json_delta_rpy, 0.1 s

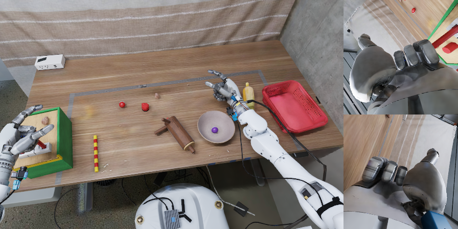R 651 -177 164, 42 91 6, -86 37 35, 95, tips -63 -111 233, -62 -224 231, -20 -142 134, 1 -143 131, 21 -149 124. L 470 408 291, 43 -87 -23, 85 47 -22, 95, tips -77 114 218, -82 227 215, -32 149 122, -11 150 120, 9 157 113. Camera 68 86 850, 53 -10 -84, -18 -98 0

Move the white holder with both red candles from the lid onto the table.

{"left": {"position": {"x": -4.7, "y": 12.5, "z": -2.1}, "rotation": {"roll": 1.3, "pitch": 0.3, "yaw": 0.3}}}
